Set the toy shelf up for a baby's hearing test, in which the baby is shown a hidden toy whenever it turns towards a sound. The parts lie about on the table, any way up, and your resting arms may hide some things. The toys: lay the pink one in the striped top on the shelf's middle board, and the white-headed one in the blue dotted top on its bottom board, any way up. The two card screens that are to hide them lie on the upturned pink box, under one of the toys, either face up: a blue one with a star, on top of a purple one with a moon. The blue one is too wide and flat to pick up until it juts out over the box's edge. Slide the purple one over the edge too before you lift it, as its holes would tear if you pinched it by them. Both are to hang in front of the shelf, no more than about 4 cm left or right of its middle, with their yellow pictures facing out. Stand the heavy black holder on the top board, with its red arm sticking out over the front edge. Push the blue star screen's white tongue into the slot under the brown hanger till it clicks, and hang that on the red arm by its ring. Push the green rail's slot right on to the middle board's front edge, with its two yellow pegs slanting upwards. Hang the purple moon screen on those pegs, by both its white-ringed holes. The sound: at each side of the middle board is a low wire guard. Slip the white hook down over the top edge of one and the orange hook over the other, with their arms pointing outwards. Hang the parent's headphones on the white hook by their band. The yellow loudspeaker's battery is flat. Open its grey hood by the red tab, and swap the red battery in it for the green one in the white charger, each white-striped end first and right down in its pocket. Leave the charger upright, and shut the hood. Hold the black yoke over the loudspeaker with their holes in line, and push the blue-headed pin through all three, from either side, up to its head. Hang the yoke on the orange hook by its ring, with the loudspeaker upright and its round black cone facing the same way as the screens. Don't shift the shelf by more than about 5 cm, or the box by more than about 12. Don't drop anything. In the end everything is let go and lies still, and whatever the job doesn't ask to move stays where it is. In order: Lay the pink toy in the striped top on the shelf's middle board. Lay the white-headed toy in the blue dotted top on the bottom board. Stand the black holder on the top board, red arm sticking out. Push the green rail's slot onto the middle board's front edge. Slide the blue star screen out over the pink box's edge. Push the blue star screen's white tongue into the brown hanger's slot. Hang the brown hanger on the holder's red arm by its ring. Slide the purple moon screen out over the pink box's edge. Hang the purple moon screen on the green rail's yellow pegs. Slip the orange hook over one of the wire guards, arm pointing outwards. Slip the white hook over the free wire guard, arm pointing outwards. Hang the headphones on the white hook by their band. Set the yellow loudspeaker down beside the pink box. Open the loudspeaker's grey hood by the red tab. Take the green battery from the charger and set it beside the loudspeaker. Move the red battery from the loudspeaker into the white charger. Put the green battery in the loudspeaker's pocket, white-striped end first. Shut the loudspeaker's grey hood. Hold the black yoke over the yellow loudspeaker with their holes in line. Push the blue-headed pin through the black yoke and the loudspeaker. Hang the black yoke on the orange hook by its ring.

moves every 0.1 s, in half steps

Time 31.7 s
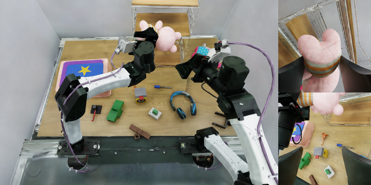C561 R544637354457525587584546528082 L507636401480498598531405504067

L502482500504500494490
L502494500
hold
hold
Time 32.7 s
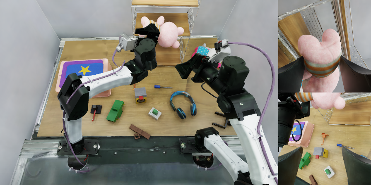C561 R544637354457525587584546528082 L509633402480496598528404502067

L502512572494506498490
L502522578492506500490
L510520589492508500490
L510522593492508500490
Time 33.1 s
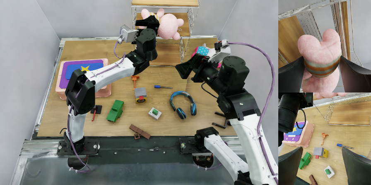C561 R544637354457525587584546528082 L510631415479496598524403501067

L508526586492508504490
L506524576492508504490
L505522560492506504490
L504522548494506504490
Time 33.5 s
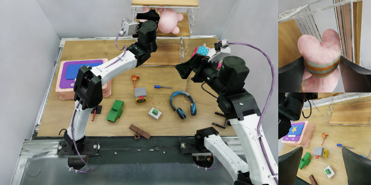C561 R544637354457525587584546528082 L511632425481497598524403502067

L502522542494504504490
L500522538494504504490
L496520532494502502490
L493520530494502502490
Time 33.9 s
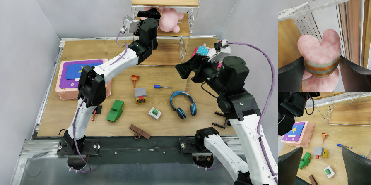C561 R544637354457525587584546528082 L513634430482498598525403503067

L493518528
L493516530
L493518530
L493520530
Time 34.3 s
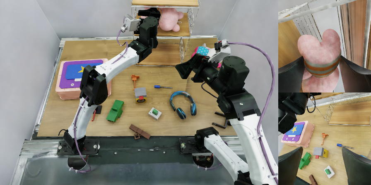C561 R544637354457525587584546528082 L513634432482498598525403503067

L491520526
L491518520
L491516514
L489512511
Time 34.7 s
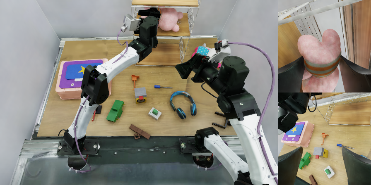C561 R544637354457525587584546528082 L513635434482498598526403503067

L491510512
L489510511
L492508508
L496508504
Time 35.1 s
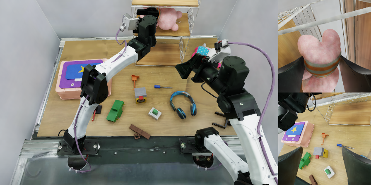C561 R544637354457525587584546528082 L512635435482499598524403503067

L500508500
L502506498
L502506498
L502506498
L502504498
L502504498
L502504498
L502504498
L500504498
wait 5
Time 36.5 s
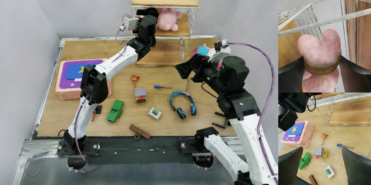C561 R544637354457525587584546528082 L512636435482500598524403504067

L502504500500500502516
L502504500500500502516
L500504500500500502516
hold
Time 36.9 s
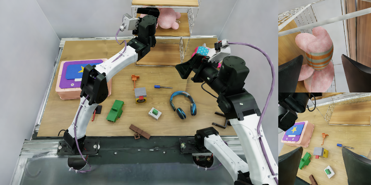C561 R544637354457525587584546528082 L512636435482500598526403504082

hold
hold
L500496500
L500494500
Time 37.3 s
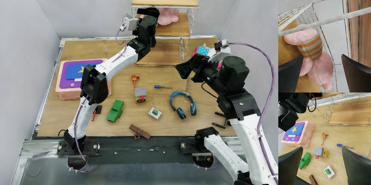C561 R544637354457525587584546528082 L512637435482500598526404505082

L500494500
L500496500
L500496500
L500496500
L500496500
L500496500
L500496500
L500496500
hold
L497488484
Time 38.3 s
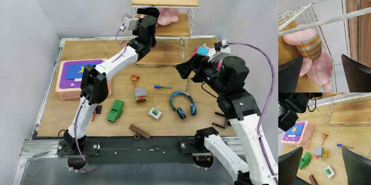C561 R544637354457525587584546528082 L512637435482500598526403504082

L496480468502500496500
L494486460
L490478453
L492478452
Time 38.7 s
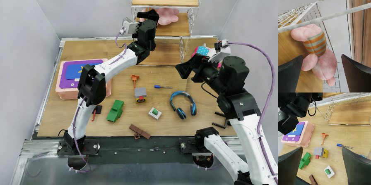C561 R544637354457525587584546528082 L511640432483501598527404505082

L492478454
L491474447504498496500
L489468445
L487464445
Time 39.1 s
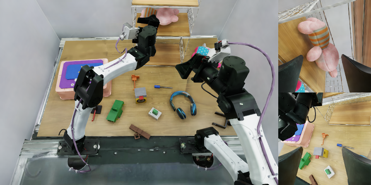C561 R544637354457525587584546528082 L512642426483501599527404506082

L486458457504498496500
L486456463504498494500
L486458467504498494500
L486464467504498496500
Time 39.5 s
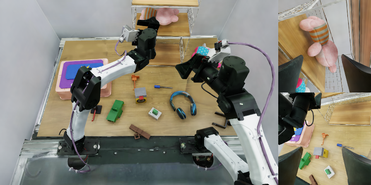C561 R544637354457525587584546528082 L511642421483501599527404506082

L490464465504498496500
L490462467504498494500
L490462467504498494500
L487462471504498494500
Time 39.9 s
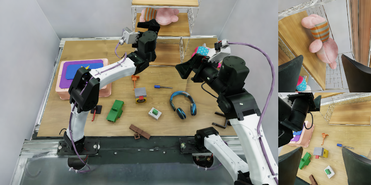C561 R544637354457525587584546528082 L511642418483502599528404506082

L487462477504498494500
L489462483504498494500
L489464485504498496500
L489466487504498496500
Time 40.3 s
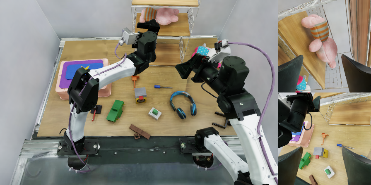C561 R544637354457525587584546528082 L511641417483501599527404506082

L491466488504498496500
L491468488
L494476492
L496490496
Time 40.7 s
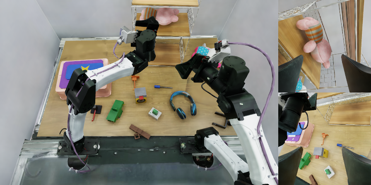C561 R544637354457525587584546528082 L510636415482499598525403504082

L500506500
L504512502
L504512502
L504510502
L504510502
L504510502
L504510502
L504510502
L504510502
R513516521498494492500 L504510502
R528534541499488484500 L504510502
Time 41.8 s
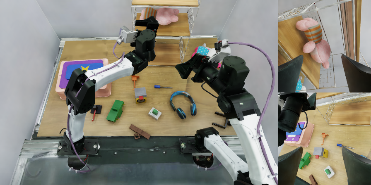C561 R545637355458525587585546527082 L509636415482499598525403504082

R539550560497484476500 L504510502
R524548551497478478500 L502508502
R514542545501468474500 L502510502
R518530545509466472500 L502508502
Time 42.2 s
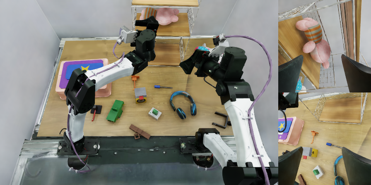C561 R552646365458535584588540527082 L509636415482499598525403504082

R530524549514466469500 L502508502
R533528556514466469500 L502508502
R531528558512464469500 L500506502
R533522560514464467500
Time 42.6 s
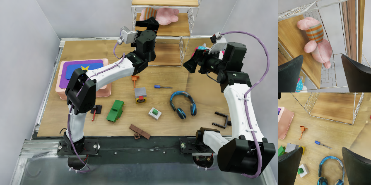C561 R559657374454543578588530536082 L510637415482500598526403504082

R520498543517470475500
R522494545519470475500
R526500547517470473500
R537508562515470471500
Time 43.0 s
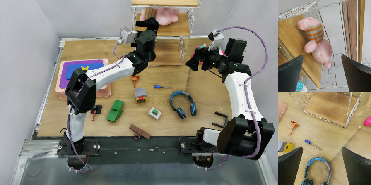C561 R563661381451546574587519545082 L510637415482500598526403504082

R528508545513476477500
R528512543511474477500
R528510543511472475500
R537516558509470472500
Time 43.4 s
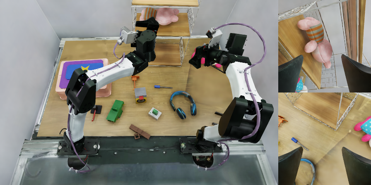C561 R569666389451550571584508553082 L510637415482500598526403505082

R528518539505476480500
R526526533501476480500
R528524533503474478500
R536522550505472474500
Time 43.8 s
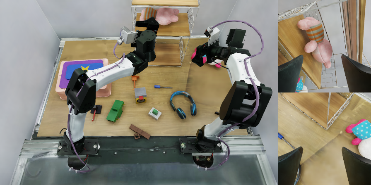C561 R575672397451555567580498560082 L510637415482500598526403505082

R528520535503478482500
R528528533499476482500
R530526536499476480500
R540528552501474476500
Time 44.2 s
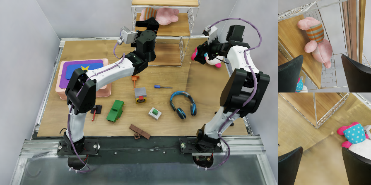C561 R580678405451560563574490567082 L510637415482500598526403505082

R546540552499474474500
R548548548495474472500
R550546548495474470500
R552544549495474470500
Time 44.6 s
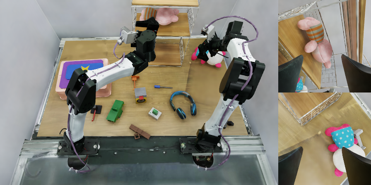C561 R587685416453566558564481574082 L510637415482500598526403505082

R550546544495474470500
R548546538493476472500
R535536520493480480500
R529528513493482484500
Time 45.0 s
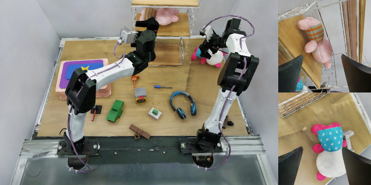C561 R594693425457572554554473580082 L510637415482500598526403505082

R526522507493486486500
R525516511495486486500
R522518507494488490500
R518518501492490492500
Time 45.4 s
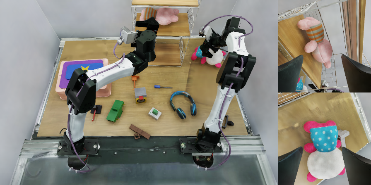C561 R597695429459574553548469582082 L510637415482500598526403505082

R514516497492490494500
R512510495492492494500
R512510495492492496500
R512510495492492496500
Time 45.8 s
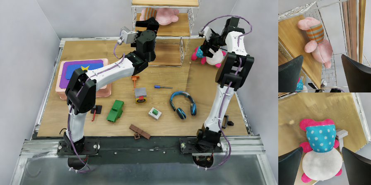C561 R599698431461576551544467583082 L510637415482500598526403505082

R510510494492492498500
R507510488492494500500
R505506482492496500500
R503502480492498502500
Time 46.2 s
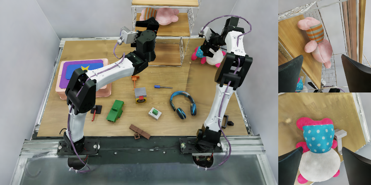C561 R600699432461577550542466584082 L510637415482500598526403505082

R503500482494498502500
R501500482494498502500
R501500482494498502500
R501500484494498502500
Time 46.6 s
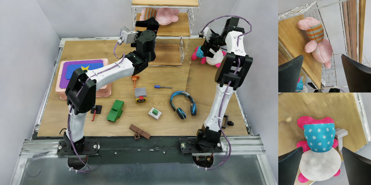C561 R601699431461578549542468585082 L510637415482500598526403505082

R499498486494498502500
R498496492
R498494500
R498498504
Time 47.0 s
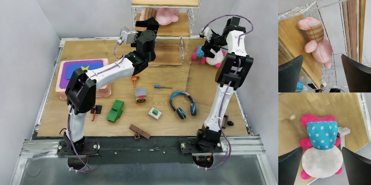C561 R601698430461579547541469586082 L510637415482500598526403505082

R498502504
R498506502
R498508502
R498506502
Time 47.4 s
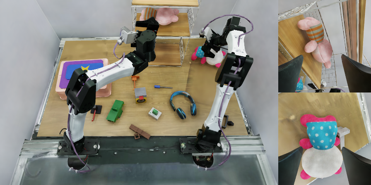C561 R601698430461579547541469586082 L510637415482500598526403505082

R498504502
hold
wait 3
R492516508
R485534513
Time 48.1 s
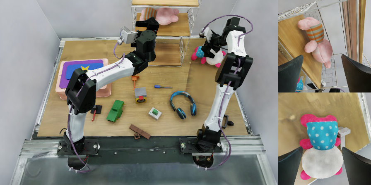C561 R601699430461579547541469586082 L510637415482500598526403505082

R485534511
R487544515502500498500
R485542521
R485534519
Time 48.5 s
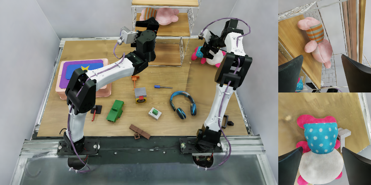C561 R601703432461578548541467585082 L510637415482500598526403505082

R485536519
R487532515
R489528515
R491522512
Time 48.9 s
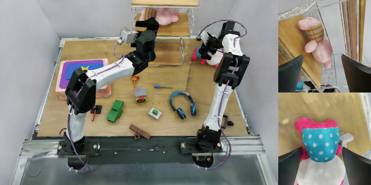C561 R599707434460578548540468586082 L510637415482500598526403505082

R491520512
R493520512
R493522514
R493524514
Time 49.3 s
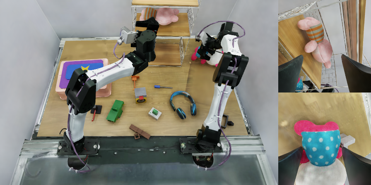C561 R599709435460578548540468586082 L510637415482500598526403505082

R495522514
R497514512
R500504510502504496500
R500498510502504496500
